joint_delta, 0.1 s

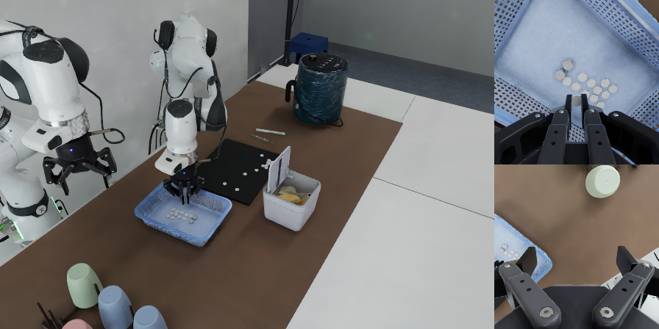R joints 1 -24 -6 -122 -2 99 38, 430 -444 321, 0 0 -100, -66 -75 0, 88. L joints -37 41 -23 -76 13 114 -10, 470 -155 78, -4 -2 -100, -73 -68 4, 13. Camera 1109 -836 943, -40 68 -62, 85 52 1

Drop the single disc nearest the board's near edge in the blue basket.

L473544518546524501475487
